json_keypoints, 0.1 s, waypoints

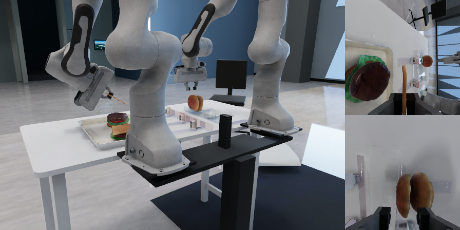R 395 -200 140, -14 -1 -99, -5 -100 2, 32. L 403 267 147, -7 -83 -55, -5 -55 84, 5. Camera -683 689 349, 79 -56 -25, -58 -82 0
{"right": {"points": [411.5, -198.8, 259.2, 396.2, -174.1, 139.9, 393.8, -225.9, 140.8]}, "left": {"points": [411.3, 367.5, 212.8, 402.0, 260.7, 157.4, 403.2, 274.3, 136.6]}}

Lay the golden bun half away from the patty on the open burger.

{"right": {"points": [411.2, -199.0, 254.7, 396.0, -174.5, 135.3, 393.4, -225.9, 136.2]}, "left": {"points": [411.5, 368.6, 208.2, 401.4, 263.1, 150.9, 402.4, 275.1, 132.8]}}
